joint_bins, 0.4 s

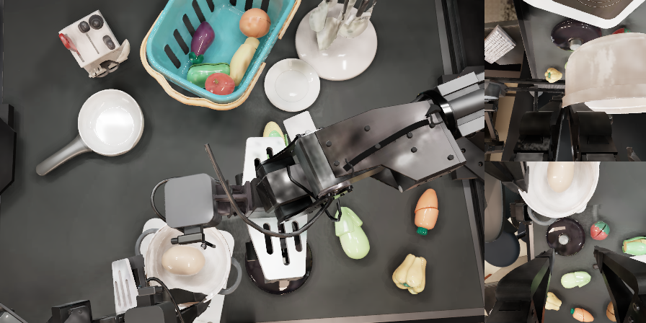R joints 18 9 -9 4 74 16, -159 -28 244, -18 26 -95, 98 6 -17, 50. L joints -47 10 18 -119 -48 87, -248 48 173, 11 -77 -63, 99 14 0, 8. Camera -181 -16 819, 18 -1 -98, -7 -100 -1

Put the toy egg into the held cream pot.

128 125 132 128 128 127 180 115 140 142 147 129 89 0
